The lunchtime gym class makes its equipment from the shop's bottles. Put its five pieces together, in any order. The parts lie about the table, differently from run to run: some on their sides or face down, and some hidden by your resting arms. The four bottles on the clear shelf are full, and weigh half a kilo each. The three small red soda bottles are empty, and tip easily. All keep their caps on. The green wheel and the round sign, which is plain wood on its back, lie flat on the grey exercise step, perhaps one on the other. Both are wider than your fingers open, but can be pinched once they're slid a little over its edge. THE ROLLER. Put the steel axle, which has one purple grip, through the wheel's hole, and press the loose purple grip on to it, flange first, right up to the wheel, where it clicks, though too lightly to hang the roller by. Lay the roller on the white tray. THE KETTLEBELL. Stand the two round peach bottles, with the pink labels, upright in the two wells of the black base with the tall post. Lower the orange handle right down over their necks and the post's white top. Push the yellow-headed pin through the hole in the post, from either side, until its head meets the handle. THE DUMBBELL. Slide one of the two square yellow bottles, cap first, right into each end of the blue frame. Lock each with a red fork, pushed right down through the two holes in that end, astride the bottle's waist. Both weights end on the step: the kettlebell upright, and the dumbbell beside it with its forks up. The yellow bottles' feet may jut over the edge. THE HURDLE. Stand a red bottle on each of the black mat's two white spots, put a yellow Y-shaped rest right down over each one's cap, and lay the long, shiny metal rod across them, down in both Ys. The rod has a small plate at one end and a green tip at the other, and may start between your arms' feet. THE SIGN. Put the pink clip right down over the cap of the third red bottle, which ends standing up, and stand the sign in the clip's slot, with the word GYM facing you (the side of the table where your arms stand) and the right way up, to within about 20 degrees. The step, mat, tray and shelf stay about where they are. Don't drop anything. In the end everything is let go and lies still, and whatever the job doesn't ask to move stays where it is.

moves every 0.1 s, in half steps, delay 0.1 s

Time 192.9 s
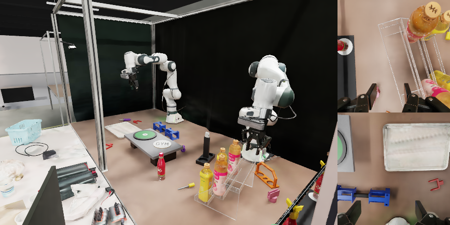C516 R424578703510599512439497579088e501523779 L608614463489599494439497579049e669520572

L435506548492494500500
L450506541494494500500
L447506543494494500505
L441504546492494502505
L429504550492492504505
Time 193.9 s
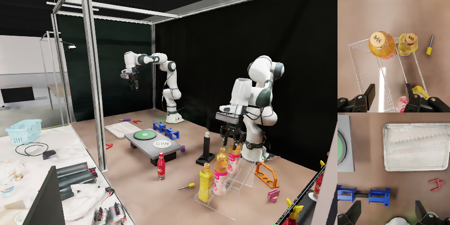C516 R424578703510599512439497579088e501523779 L583614476483598488439500579054e668520575

L441504548494492504500
L439504546494494504500
L429506548494494506500
L444508539496494504500
L440510540496494504500
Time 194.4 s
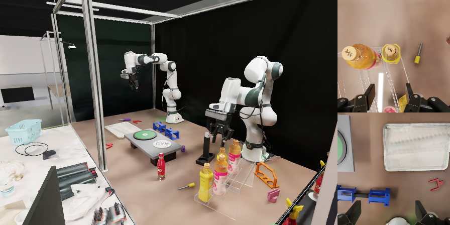C516 R424578703510599512439497579088e501523779 L570613484479597484439500579054e666520576

L434512540496492504500
L422514543494492504500
L436516534496494502500
L432520532496494502500
L428520528494494502500
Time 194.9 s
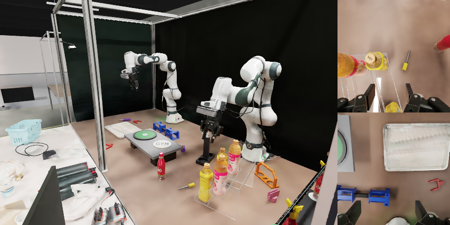C516 R424578703510599512439497579088e501523779 L558612492475595482438498579054e665520576

L416518531494494502500
L429516522494494500500
L423514523494496498500
L417512521494494498500
L407512526494494500500
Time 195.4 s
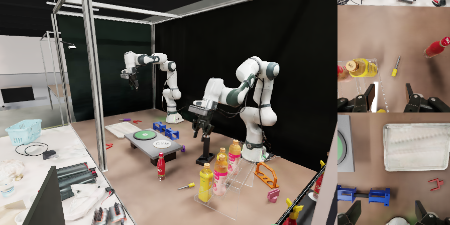C516 R424578703510599512439497579088e501523779 L546613500472594480438498578054e661520575

L421514519494494500500
L419516521494496500500
L415516521494496500500
L406514528494496500500
L419512521496494500500
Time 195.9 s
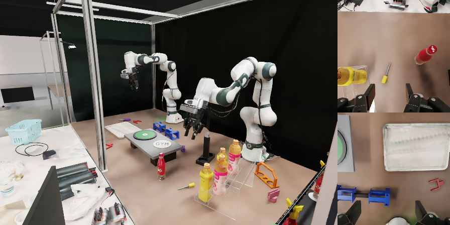C516 R424578703510599512439497579088e501523779 L534613506470593478438498578054e656521573

L415516523496494500500
L411516523496494500500
L404518528494496500500
L419518521496496500500
L415524523496496500500
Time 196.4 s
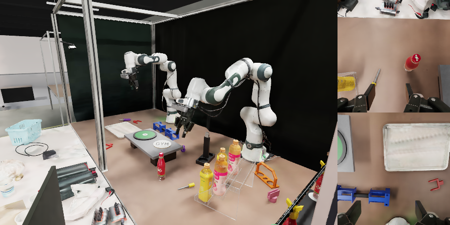C516 R424578703510599512439497579088e501523779 L520613513468592477438498578054e648523570

L413526523496494500500
L406528528494494500500
L419526523496494500500
L431544514496494500500
L448554503496494498500
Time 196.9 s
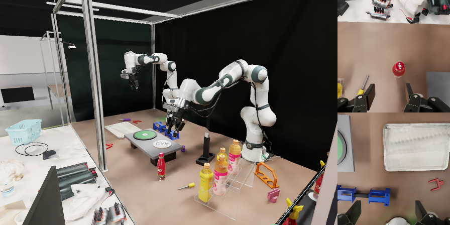C516 R424578703510599512439497579088e501523779 L508615519467591476438498578054e640525566

L456560497494494500500
L460556496494496500500
L466546498496496500500
L470538496
L473532492496496500500
